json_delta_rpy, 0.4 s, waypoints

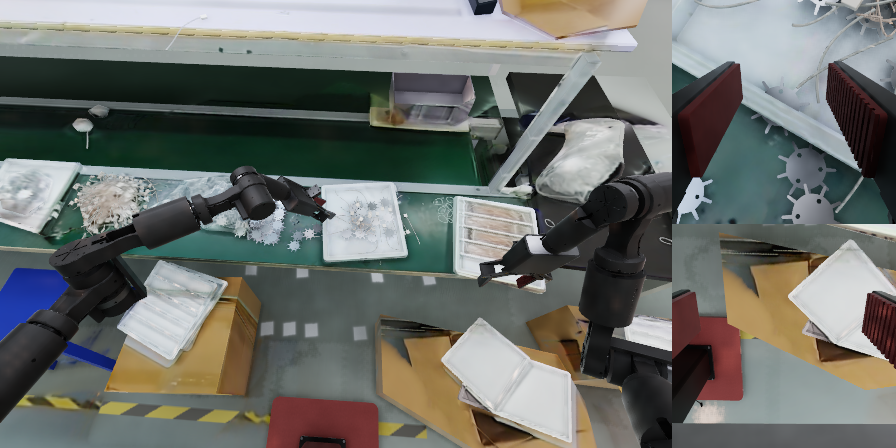R 441 -432 137, 0 0 -100, 2 -100 0, 86. L 683 17 60, 35 -44 -83, -81 -59 -3, 49. Camera 164 -44 862, 50 3 -86, 6 -100 0

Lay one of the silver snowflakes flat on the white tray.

{"right": {"position": {"x": 0.1, "y": 0.0, "z": 0.1}, "rotation": {"roll": 0.0, "pitch": -0.1, "yaw": 0.0}}, "left": {"position": {"x": 5.0, "y": 3.9, "z": -5.7}, "rotation": {"roll": -0.2, "pitch": 0.3, "yaw": -9.7}, "grip": 0.58}}
